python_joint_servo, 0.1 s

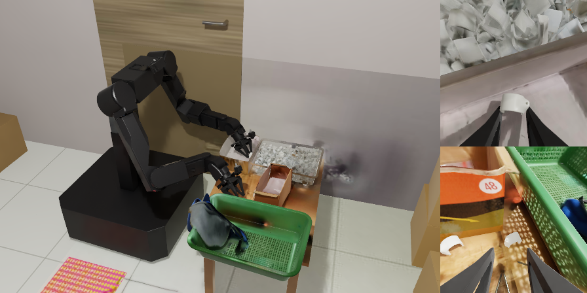R joints -33 14 63 -80 -23 -73 45, 527 -156 59, 76 -35 -55, -33 -94 14, 39. L joints 11 -23 -19 93 25 0 -56, 465 201 25, 61 -21 -77, -33 -94 0, 28. Camera 911 -1466 1249, -28 78 -56, 94 34 0
right.servo_j([-0.582, 0.248, 1.101, -1.398, -0.393, -1.274, 0.782])
right.gripper.move(0.039)
left.servo_j([0.187, -0.396, -0.333, 1.621, 0.431, -0.006, -0.973])
left.gripper.move(0.028)

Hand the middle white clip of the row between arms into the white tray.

right.servo_j([-0.550, 0.232, 1.044, -1.362, -0.402, -1.246, 0.750])
left.servo_j([0.172, -0.395, -0.334, 1.613, 0.433, -0.007, -0.973])
left.gripper.move(0.023)
